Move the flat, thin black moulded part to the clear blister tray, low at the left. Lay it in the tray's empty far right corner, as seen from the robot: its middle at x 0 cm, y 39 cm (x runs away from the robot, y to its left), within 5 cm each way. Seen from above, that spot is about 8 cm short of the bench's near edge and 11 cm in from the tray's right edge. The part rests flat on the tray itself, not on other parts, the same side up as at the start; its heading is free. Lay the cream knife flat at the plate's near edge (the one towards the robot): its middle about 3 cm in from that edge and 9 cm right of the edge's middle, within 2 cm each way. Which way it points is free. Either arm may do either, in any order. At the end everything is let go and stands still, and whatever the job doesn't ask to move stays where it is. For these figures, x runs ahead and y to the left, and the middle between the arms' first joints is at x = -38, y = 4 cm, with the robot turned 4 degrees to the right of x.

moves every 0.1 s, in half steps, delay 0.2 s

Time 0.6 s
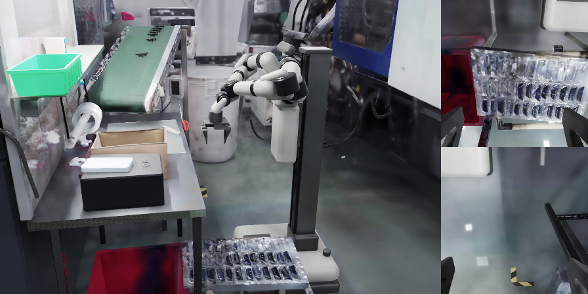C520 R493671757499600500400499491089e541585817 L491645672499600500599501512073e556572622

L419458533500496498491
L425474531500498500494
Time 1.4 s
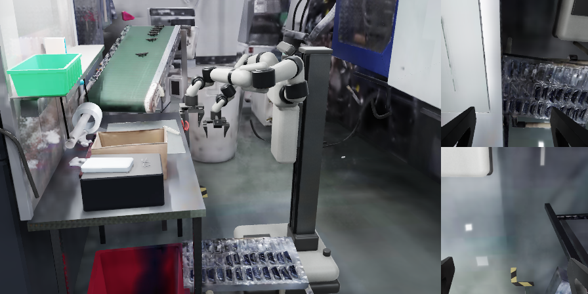C520 R493671757499600500400499491089e541585817 L463633679499600499598501518054e536571636

L458508522502500498494
L446514523500498498494e461504549
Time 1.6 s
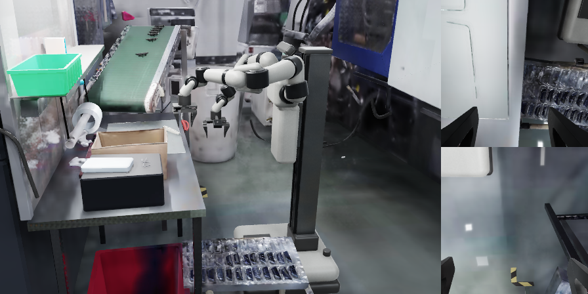C520 R493671757499600500400499491089e541585817 L458633683498600499598502517054e532572639

L429516526e454506564
L459508528500500498500
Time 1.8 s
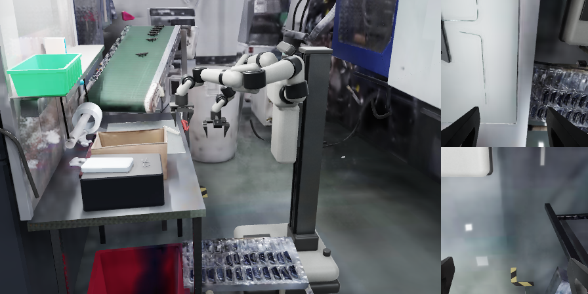C520 R493671757499600500400499491089e541585817 L452634683499600500598501519047e529572644

L459510526
L448516521
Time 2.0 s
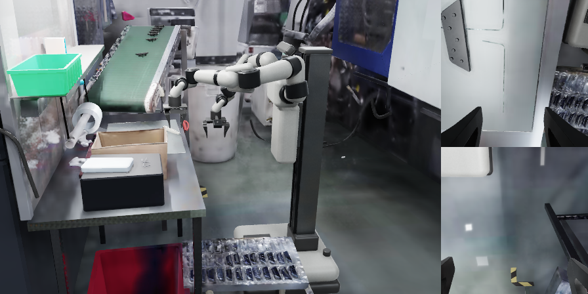C520 R493671757499600500400499491089e541585817 L448636686500600500598500519047e525573648

L444520521
L463526527e473510554
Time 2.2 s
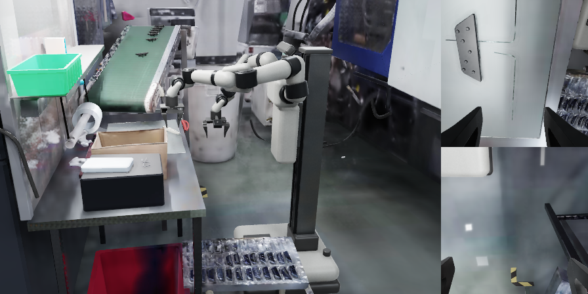C520 R493671757499600500400499491089e541585817 L441635686498600499598503520047e522574653

L478530520e482508541
L485528513
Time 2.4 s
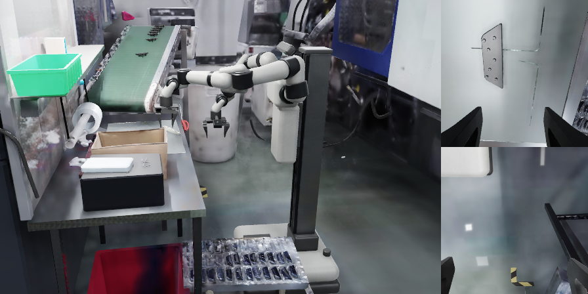C520 R493671757499600500400499491089e541585817 L437638689499600499598501519047e520576657

L487526509
L491528505
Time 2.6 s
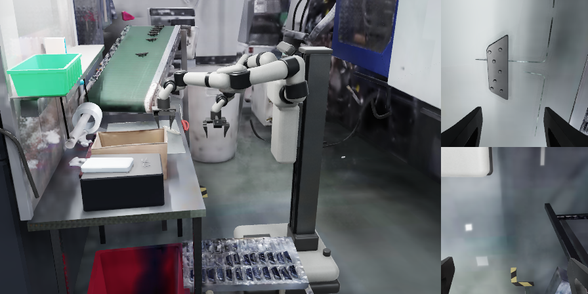C520 R493671757499600500400499491089e541585817 L436639690499600499598501519047e518576660

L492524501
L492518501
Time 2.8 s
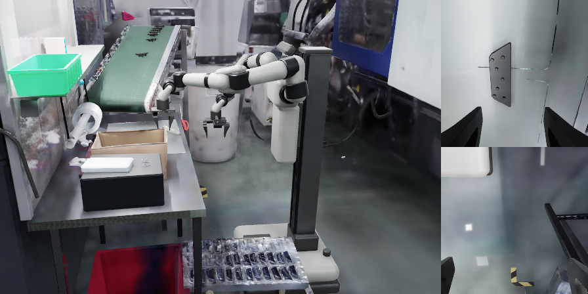C520 R493671757499600500400499491089e541585817 L435642690500600499598500519047e517577661

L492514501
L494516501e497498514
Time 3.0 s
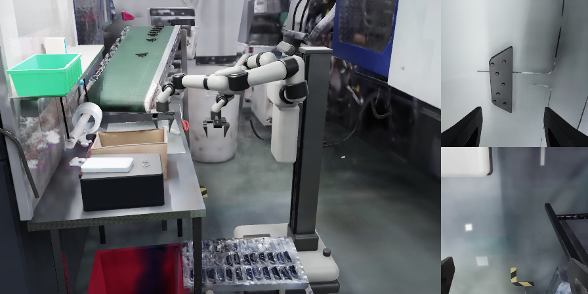C520 R493671757499600500400499491089e541585817 L434643690500600499598500519047e517578662

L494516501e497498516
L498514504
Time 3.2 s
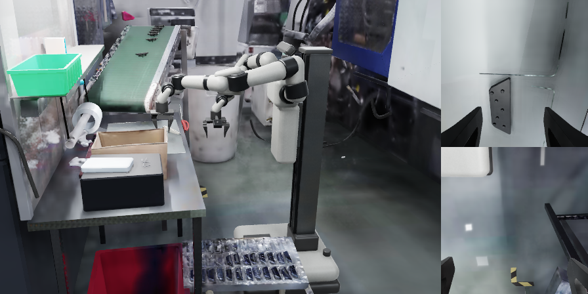C520 R493671757499600500400499491089e541585817 L433644690499600500598501519047e517578663

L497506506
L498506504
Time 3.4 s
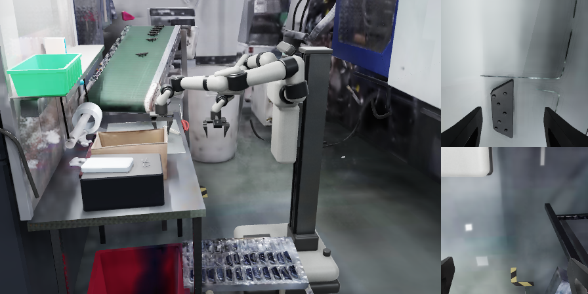C520 R493671757499600500400499491089e541585817 L433646690500600499598500519047e516578664

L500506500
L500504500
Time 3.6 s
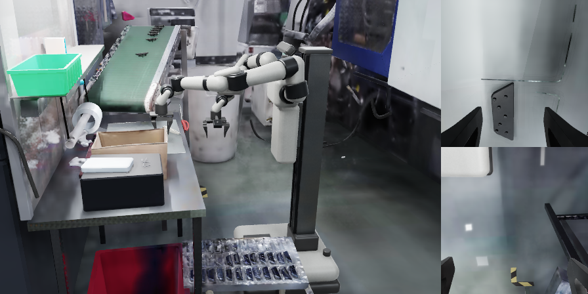C520 R493671757499600500400499491089e541585817 L433646691500600499598500519047e516579664

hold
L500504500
